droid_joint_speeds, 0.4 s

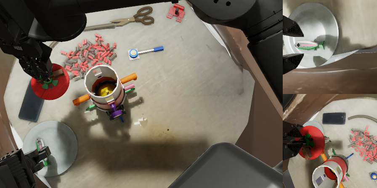R joints -110 -6 110 -65 142 -8 -77, 479 81 335, -17 18 -97, -71 -70 -1, 12. L joints -62 64 -84 -106 -69 -45 -42, 392 264 66, 25 -5 -97, 25 97 1, 39. Camera 182 20 1005, 17 -13 -98, -61 -79 0

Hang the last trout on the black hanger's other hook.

[0.00, 0.00, 0.00, 0.00, 0.00, 0.00, 0.00, 1.00, 0.06, -0.11, -0.04, 0.16, -0.13, 0.07, 0.10, 0.62]
